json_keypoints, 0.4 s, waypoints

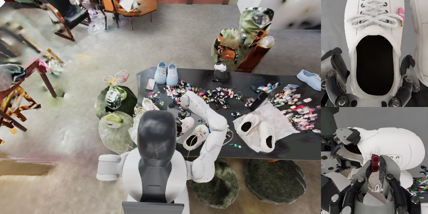R 469 -183 137, -19 14 -97, 74 -63 -23, 13. L 395 -165 60, 53 -52 -67, -70 -72 0, 99. Camera -152 -37 1364, 51 2 -86, 3 -100 0
{"right": {"points": [490.9, -199.8, 253.6, 456.5, -172.5, 140.8, 480.9, -193.2, 133.1]}, "left": {"points": [330.8, -102.1, 140.6, 353.1, -207.3, 60.7, 436.1, -121.9, 60.2]}}

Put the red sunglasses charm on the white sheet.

{"right": {"points": [417.7, -337.8, 271.2, 404.6, -311.7, 154.4, 417.2, -326.9, 151.3]}, "left": {"points": [330.8, -102.3, 140.8, 367.2, -192.9, 60.6, 422.0, -136.4, 60.4]}}
